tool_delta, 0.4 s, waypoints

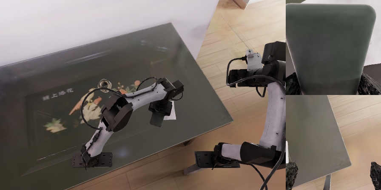R 394 622 400, -1 88 47, 100 1 1, 94. L 73 888 367, -6 100 -4, 96 5 -29, 67. Camera 932, -2 88 47, 100 2 0

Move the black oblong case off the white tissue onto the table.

R500500500 L477454486497508568490
